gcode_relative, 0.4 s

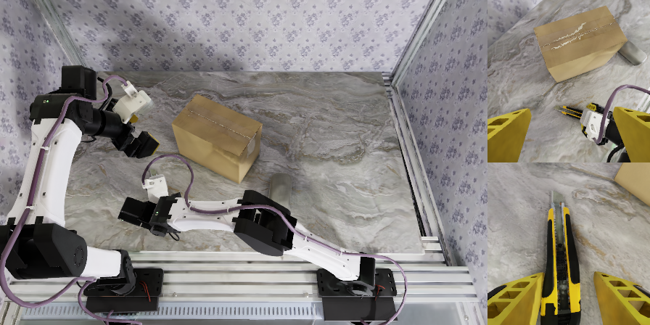R 229 228 14, 64 17 -75, 30 -95 3, 55. L 307 236 269, 39 -48 -79, -76 -65 1, 92. Camera -164 -9 923, 51 0 -86, 0 -100 0

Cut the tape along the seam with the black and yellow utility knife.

T1 G91 G1 X0.9 Y0.9 Z0.4 A0.0 B0.0 C0.0 S54.1
T2 G91 G1 X0.0 Y0.0 Z0.0 A0.0 B0.0 C0.0 S92.7
